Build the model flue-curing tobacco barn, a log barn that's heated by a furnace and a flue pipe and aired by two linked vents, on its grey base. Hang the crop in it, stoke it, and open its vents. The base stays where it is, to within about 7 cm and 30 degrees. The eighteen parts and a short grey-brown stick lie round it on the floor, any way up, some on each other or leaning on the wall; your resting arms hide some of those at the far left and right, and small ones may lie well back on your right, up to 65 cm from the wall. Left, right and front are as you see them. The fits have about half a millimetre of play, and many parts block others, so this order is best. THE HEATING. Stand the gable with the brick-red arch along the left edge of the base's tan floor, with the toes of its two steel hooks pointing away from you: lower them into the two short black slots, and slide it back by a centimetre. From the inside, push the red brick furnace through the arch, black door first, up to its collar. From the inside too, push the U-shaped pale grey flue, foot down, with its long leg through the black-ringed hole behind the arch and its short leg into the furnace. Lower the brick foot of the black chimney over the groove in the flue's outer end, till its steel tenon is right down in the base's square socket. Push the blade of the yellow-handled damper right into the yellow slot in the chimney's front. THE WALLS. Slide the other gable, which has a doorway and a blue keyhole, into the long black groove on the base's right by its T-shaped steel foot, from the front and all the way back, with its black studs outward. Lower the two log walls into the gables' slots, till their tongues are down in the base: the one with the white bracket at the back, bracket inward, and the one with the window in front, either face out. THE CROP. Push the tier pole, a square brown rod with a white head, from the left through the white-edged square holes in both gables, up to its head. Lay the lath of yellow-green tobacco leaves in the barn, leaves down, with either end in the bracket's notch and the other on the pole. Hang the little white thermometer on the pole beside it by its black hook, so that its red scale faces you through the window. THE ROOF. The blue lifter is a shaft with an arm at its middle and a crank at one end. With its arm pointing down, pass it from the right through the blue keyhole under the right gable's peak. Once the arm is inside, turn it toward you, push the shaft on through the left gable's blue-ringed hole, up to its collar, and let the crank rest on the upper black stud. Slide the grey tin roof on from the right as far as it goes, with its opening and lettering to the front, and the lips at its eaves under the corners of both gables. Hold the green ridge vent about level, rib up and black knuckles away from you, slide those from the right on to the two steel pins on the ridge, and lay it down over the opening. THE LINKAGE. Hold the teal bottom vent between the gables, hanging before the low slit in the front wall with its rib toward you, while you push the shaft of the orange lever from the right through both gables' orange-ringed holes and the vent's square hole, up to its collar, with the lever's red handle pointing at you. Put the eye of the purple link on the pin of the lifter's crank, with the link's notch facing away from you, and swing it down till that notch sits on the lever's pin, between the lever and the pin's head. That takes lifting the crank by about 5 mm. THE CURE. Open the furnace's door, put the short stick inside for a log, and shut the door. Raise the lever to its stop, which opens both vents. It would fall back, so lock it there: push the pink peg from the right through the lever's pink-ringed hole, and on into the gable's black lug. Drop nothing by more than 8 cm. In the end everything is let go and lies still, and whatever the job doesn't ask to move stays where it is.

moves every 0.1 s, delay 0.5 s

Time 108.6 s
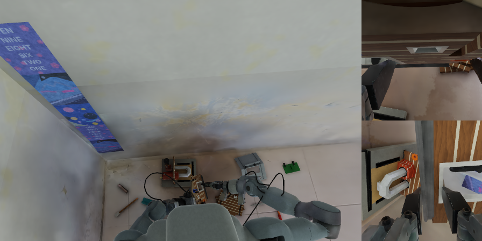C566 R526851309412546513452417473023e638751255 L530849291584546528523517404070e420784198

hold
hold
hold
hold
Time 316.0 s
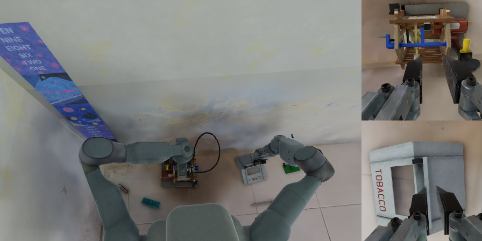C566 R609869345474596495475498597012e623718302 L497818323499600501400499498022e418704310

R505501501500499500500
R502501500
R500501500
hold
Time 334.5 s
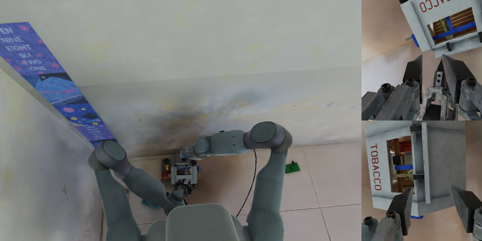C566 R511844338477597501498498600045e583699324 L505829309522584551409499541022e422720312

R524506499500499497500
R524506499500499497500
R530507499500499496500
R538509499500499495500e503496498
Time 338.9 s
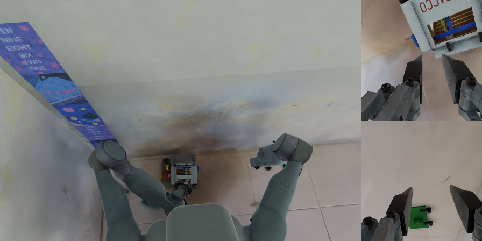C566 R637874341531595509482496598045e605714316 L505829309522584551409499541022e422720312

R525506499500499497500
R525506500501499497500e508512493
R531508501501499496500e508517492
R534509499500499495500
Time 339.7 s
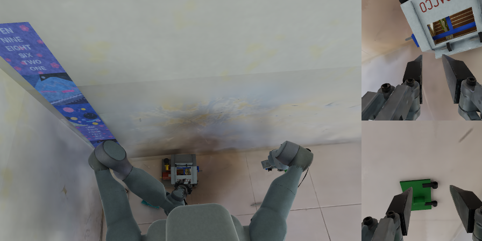C566 R661880341541591511480497598045e610725312 L505829309522584551409499541022e422720312

R514504499500500498500
R511504499
R508503500500500499500
R507503500
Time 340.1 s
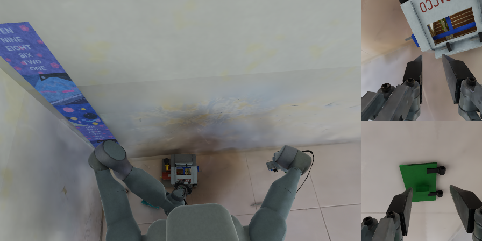C566 R670882342544589512479498598045e611731310 L505829309522584551409499541022e422720312

R507503499
R507503498500500499500
R507502499
R504502499
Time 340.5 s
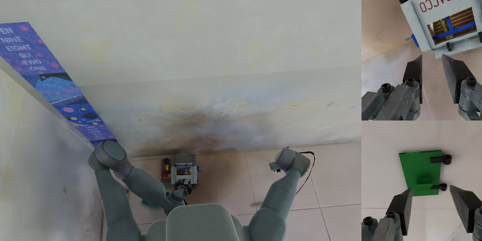C566 R675883342546588512478498598045e611734309 L505829309522584551409499541022e422720312

hold
hold
R499501499
R499501499
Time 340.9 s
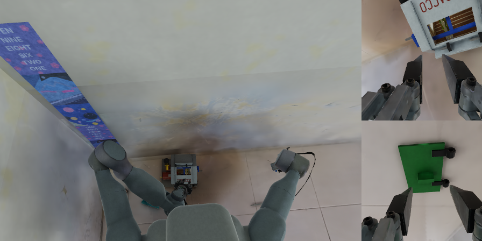C566 R678884342547587512478498598045e611736308 L505829309522584551409499541022e422720312

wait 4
R503508500
R506514499
R506512499
R505509502
R505508504
R504508503
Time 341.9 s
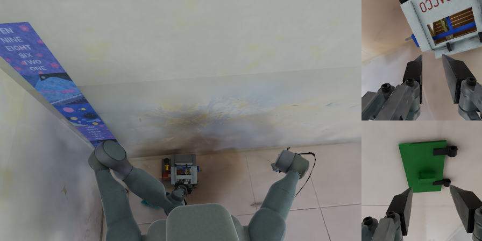C566 R679885342547588512479498598045e611738307 L505829309522584551409499541022e422720312

R503505502
R501504502
R502505502
R503507502
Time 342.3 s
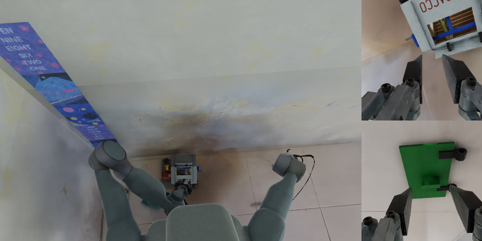C566 R681890342547588512479498598045e610744305 L505829309522584551409499541022e422720312

R503507502
R501504502500499500460
R500501502500499500460
R500500502500500500466
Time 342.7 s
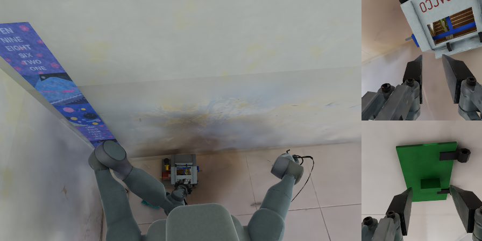C566 R682892342547588512479498598045e610748304 L505829309522584551409499541022e422720312

R500500501500500500477
R499500501500500500477
R498500501500499500477
hold
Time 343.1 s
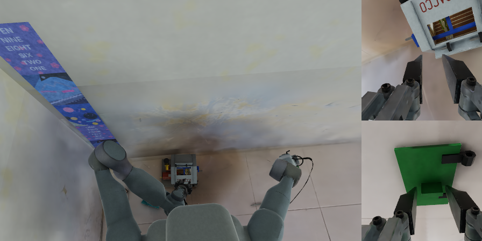C566 R683893342547588512478498598024e609751302 L505829309522584551409499541022e422720312

hold
hold
hold
R501486501
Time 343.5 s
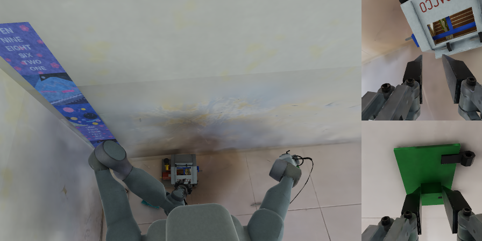C566 R683893342547588512478498598024e609750302 L505829309522584551409499541022e422720312

R501472500
R488473498500498500490
R471483494500495500490
R464491490499494501490
R464497489499494502490
R464502490499494501490
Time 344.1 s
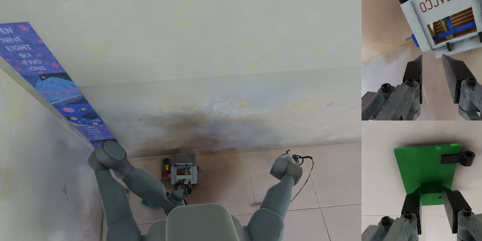C566 R683888343547587512477498597024e610745305 L505829309522584551409499541022e422720312

R462504490499493501490
R473503494499495501490e501494501
R475502492499495500490e502495500
R468502493500494500490
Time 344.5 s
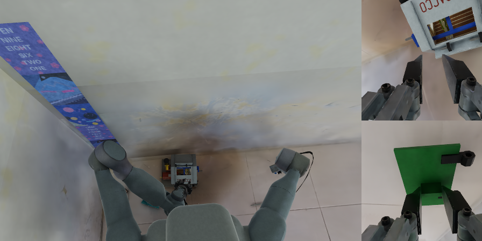C566 R672882341546587517469498595024e610733310 L505829309522584551409499541022e422720312

R458505492500493502490
R471504495500495502490
R473503493499495501490
R468502494500494500490
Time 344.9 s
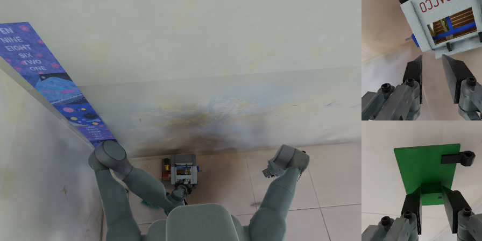C566 R661883339545587520461499592024e609729312 L505829309522584551409499541022e422720312

R461504493500493501490
R473503494499495501490
R473503494499495501490
R468502494500494500490
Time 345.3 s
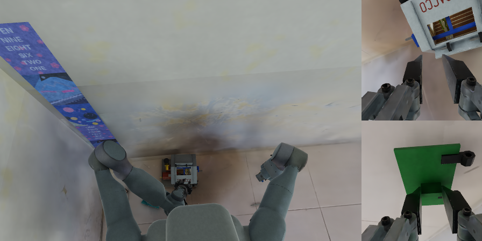C566 R649884337542587524453498588024e606728314 L505829309522584551409499541022e422720312

R462504492500493500490
R471504493499495501490
R477504493499496501490e483503507
R481502495500496500490e482503507
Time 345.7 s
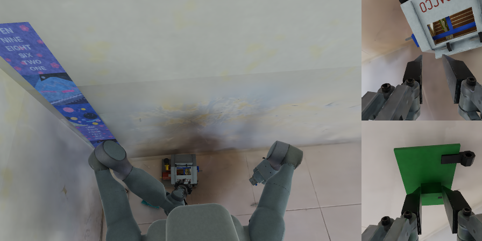C566 R637885335540587528446498584024e602729316 L505829309522584551409499541022e422720312

R482502495500495500490
R488502493
R489502494499498500490
R489502497e486502505
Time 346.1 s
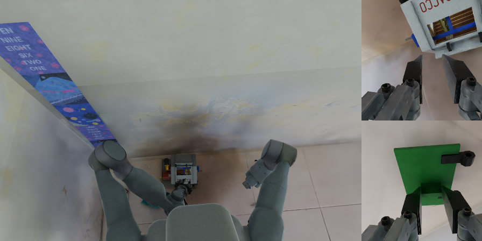C566 R625886334538587531439498580024e597730318 L505829309522584551409499541022e422720312

R490501498500498500490e485502505
R493501497
R495501495499499500490
R493501496
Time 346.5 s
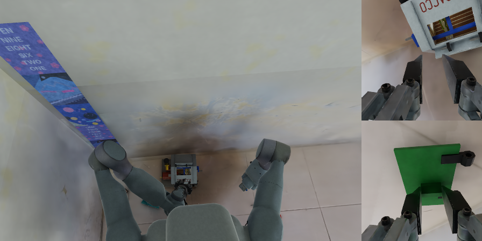C566 R619887332536587533435498576024e592731320 L505829309522584551409499541022e422720312

R495501498500499500490e489501503
R498500499e490501503
R500500498
R502501497
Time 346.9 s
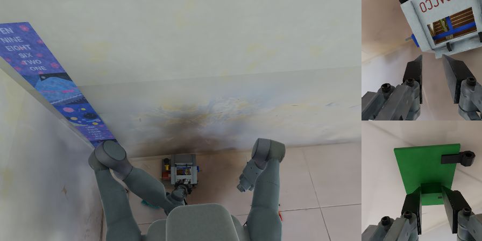C566 R615887332535587533434498575024e588731321 L505829309522584551409499541022e422720312

R500501498
hold
hold
hold
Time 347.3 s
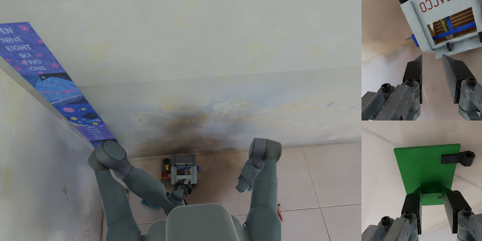C566 R614887332535587534433498574024e585732322 L505829309522584551409499541022e422720312

R500505499
R500509500
R500510500
R499508501
R499507500
R499507501
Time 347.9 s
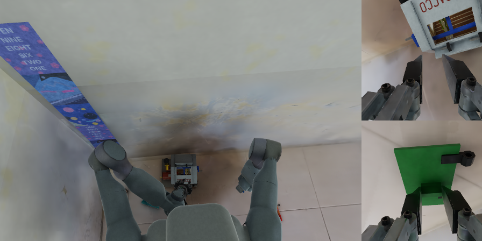C566 R614888331535587534433498574024e585733322 L505829309522584551409499541022e422720312

R499507501e493506500
R499506501e493505500
R500503501
R502501500
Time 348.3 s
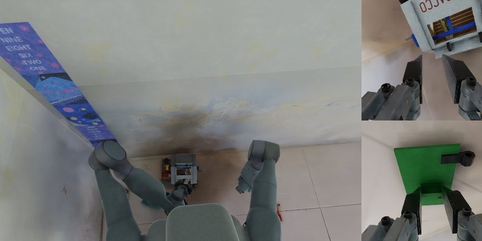C566 R614891331535587534433498574024e585736321 L505829309522584551409499541022e422720312

hold
hold
R501500500500500500514
R501500500500500500512
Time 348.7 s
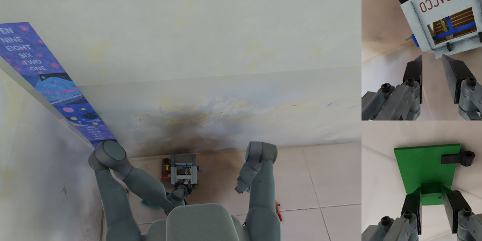C566 R614893331535588534433498574024e583738321 L505829309522584551409499541022e422720312

R501500500500500500510
hold
hold
hold
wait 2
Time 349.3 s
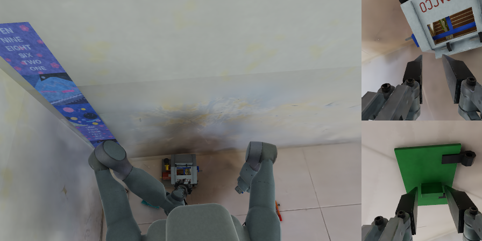C566 R614893331535588534433498574034e583738321 L505829309522584551409499541022e422720312

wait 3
R496489496
R491478492499499500500
R492482493495492500483
R495490497491485501483
R501494499490484500487
R504495502491484499500
R503496502491484499500e504489501
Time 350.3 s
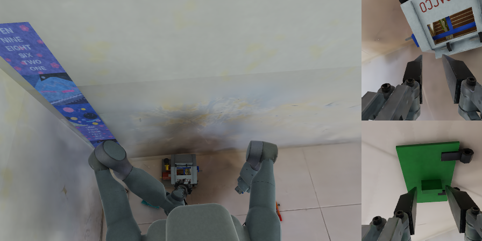C566 R613889330535588533433498574034e582735322 L505829309522584551409499541022e422720312

R504496503491484499500e510488500
R502497505492485500500
R500497506491484500500
R502497505491483499500e504491501
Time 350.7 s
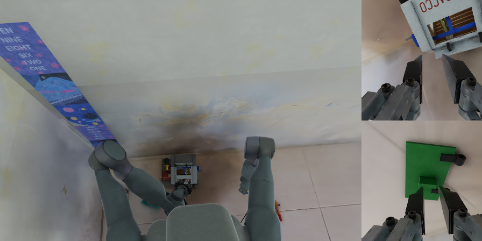C566 R610887329526592528417506556018e579729324 L505829309522584551409499541022e422720312

R503497507492483499500e511491499
R502497505492486500500
R499497506492484501500
R501497507491483500500e504494500
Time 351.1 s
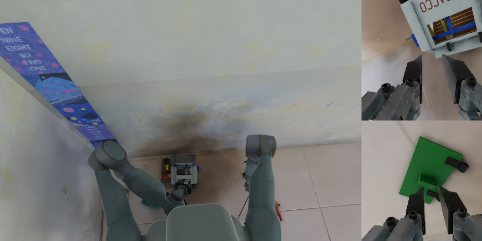C566 R611886329520596520406512533018e579725325 L505829309522584551409499541022e422720312

R503498506491484499500e510494499
R500498509493485500500
R498498507492484501500
R500498505491484500500e505498499
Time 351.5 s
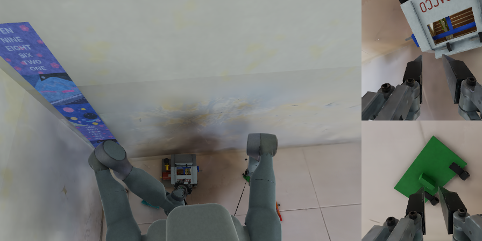C566 R611885330515598511401514507018e579723325 L505829309522584551409499541022e422720312

R503498505491484500500e510498498
R498498508492485501500
R497498509492484501500
R500499506492483500500e503503499
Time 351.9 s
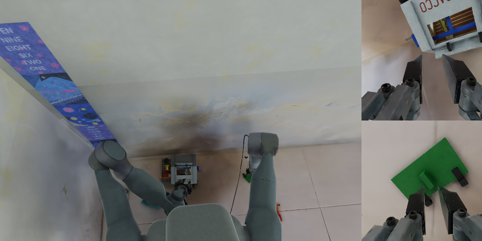C566 R611885331513599501403513481018e580721325 L505829309522584551409499541022e422720312

R503500504492483500500e510503498
R497501505492485501500
R496501506491484501500
R499501505495490500500e501505499
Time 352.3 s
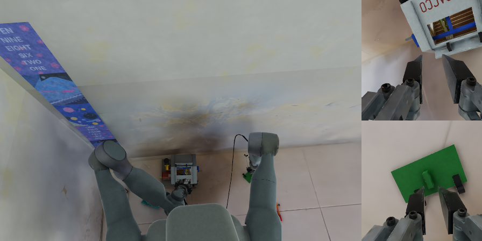C566 R611884332513599490410508456018e580721325 L505829309522584551409499541022e422720312

R502501503e509501498
R497501501
R496501502
R497501501
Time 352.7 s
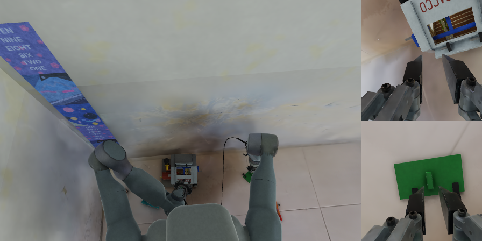C566 R611883332517597480424499435018e580723325 L505829309522584551409499541022e422720312

R498501501
hold
hold
hold
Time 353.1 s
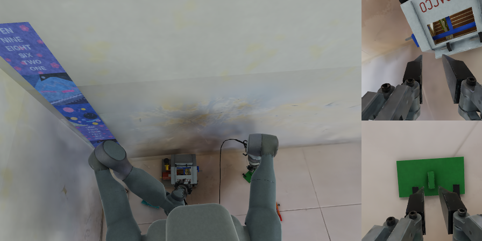C566 R613883333518596480426500433018e580724325 L505829309522584551409499541022e422720312

R500508498
R500515497
R500514496e516512494
R500511498e521508493
R499510500
R499509499
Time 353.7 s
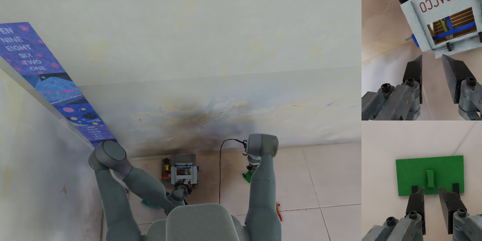C566 R612885333518596480426500433018e581725324 L505829309522584551409499541022e422720312

R501505499
R501505499e512504495
R501506499e513506494
R500508498
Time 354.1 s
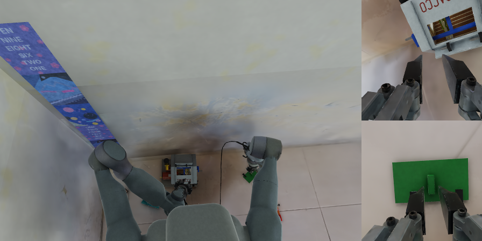C566 R612890332518596480426500433018e585729323 L505829309522584551409499541022e422720312

R500508498
R502504499500500500483
R500501500500500500483
R500500501500500500490
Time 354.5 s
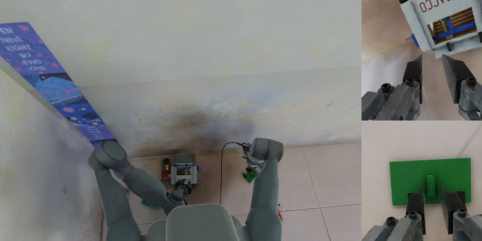C566 R613892332518596480426500433018e587732322 L505829309522584551409499541022e422720312

R500500500500500500493
R500500500500500500493
R500500499500500500493
hold
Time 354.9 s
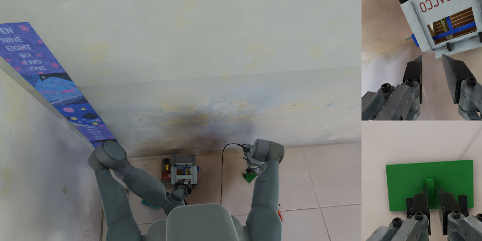C566 R613894331518596480426500433008e588734321 L505829309522584551409499541022e422720312

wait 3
R500492500 L486498505502500498500
R500483500 L471497509505500497500
R502478502 L461498509506499498500
R502484501 L473499503504500499500
R491483498500503500493e508481500 L473500499505500498500e469506479
R480478496500505500493e507476501 L471499497509500496500e460513471
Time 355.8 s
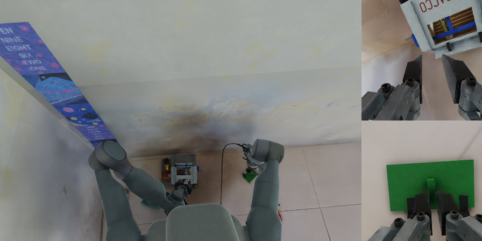C566 R613893331518596480426500433008e589732321 L504829311524582552409500541022e419719311

R470475498500505501493 L462504491508498497500
R466479497500506501493 L480507476507499496500
R465484495500506501493 L495509466508500496500e484549474
R464486494499506501493 L502513457507500496500e484561466
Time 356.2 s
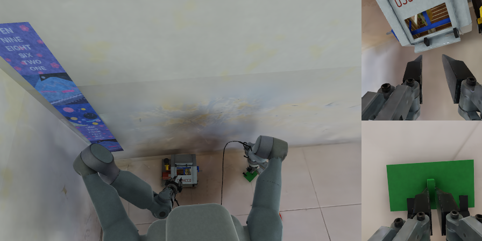C566 R612886330518596480425500434008e590724322 L493826315527575560409500542022e408717304

R475490497499504500493 L498512471504498498500
R475490498500504500493 L500508485
R471488496500506500493 L501502498e485508479
R464486496500506501493e483486505 Le481507473
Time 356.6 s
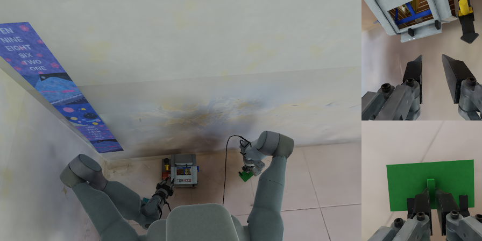C566 R600878329516596479419500441008e590716323 L485827309532563571409500542022e398726295

R475490498500504500493e483489505
R478490497500503499493
R474488495500506499493 Le491503485
R464486495500506501493 Le487503479
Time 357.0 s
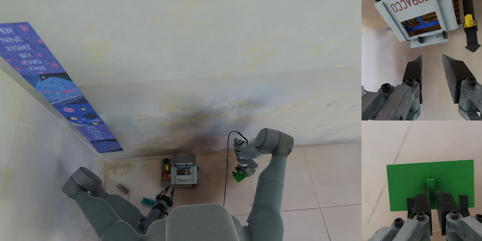C566 R589873327514596476415500448008e587712324 L485829301533560573409499541022e394738287

R475490498500504501493
R500500500500500500493 L500500500
R500500500500500500493 L500500500500500500500
R498499499
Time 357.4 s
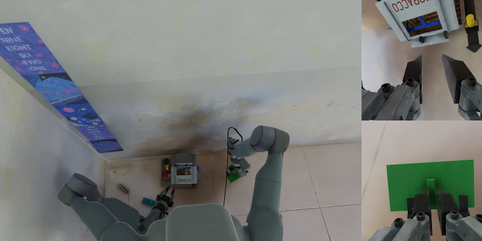C566 R578869325513596476411500455008e583708325 L485829301533560573409499541022e390740282

R496499500 L502500499
hold
hold
R485494499500503500493
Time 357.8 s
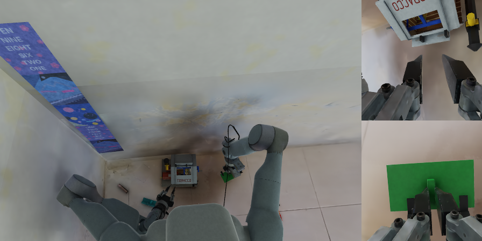C566 R573867325511596475409500458008e581706325 L485829301532560573409500540022e390740281

R471488497500506500493
R463485496500506501493
R476490497500503500493
R476491497500504500493
R471488496500506500493e502497499
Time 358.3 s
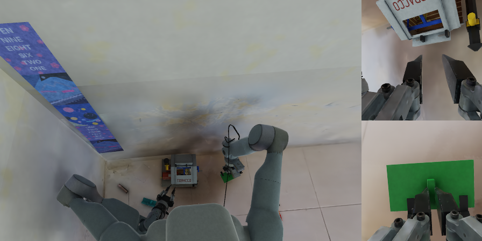C566 R571866324511596475408500461008e580705326 L486829301533560573409500541022e390740281

R465486497500506501493e503497499
R474490497500504501493
R475490498500504501493
R470488496500506500493e500499500
